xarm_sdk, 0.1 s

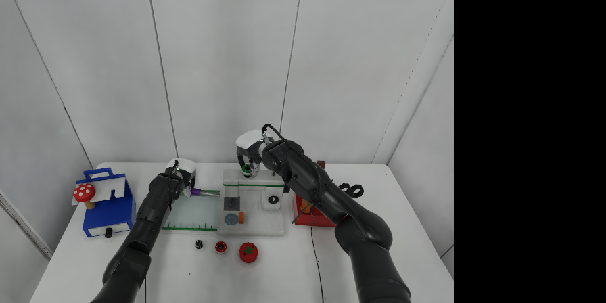R 614 -52 199, -15 21 -97, 84 55 -1, 34, tips -60 125 174, -54 182 167, -41 122 106, -59 127 97, -85 124 93. L 650 145 56, -1 1 -100, 98 -21 -1, 23, tips -6 130 185, -6 174 180, 5 124 115, 24 130 113, 45 130 116. Camera 9 5 828, 74 1 -67, 0 -100 -1
right.set_servo_cartesian([613.9, -52.4, 198.8, -179.6, -14.9, 123.0])
right.set_gripper_position(300)
right.move_thumb(-59.9, 125.2, 173.8)
right.move_index(-54.4, 182.2, 166.6)
right.move_middle(-40.7, 121.9, 105.7)
right.move_ring(-58.5, 127.2, 97.3)
right.move_little(-85.2, 123.8, 92.7)
left.set_servo_cartesian([649.6, 144.6, 56.2, -179.3, -0.3, 78.0])
left.set_gripper_position(208)
left.move_thumb(-5.7, 130.2, 184.5)
left.move_index(-5.7, 173.8, 179.5)
left.move_middle(4.7, 123.7, 114.7)
left.move_ring(23.5, 129.7, 112.8)
left.move_little(44.6, 130.1, 116.3)

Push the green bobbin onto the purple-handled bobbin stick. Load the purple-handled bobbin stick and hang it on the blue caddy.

right.set_servo_cartesian([615.0, -52.6, 209.4, -180.0, -14.5, 123.1])
right.set_gripper_position(0)
right.move_ring(-58.5, 127.3, 97.2)
right.move_little(-85.2, 123.8, 92.6)
left.set_servo_cartesian([652.6, 146.7, 66.8, -180.3, -0.1, 78.9])
left.set_gripper_position(0)
left.move_index(-5.7, 173.7, 179.5)
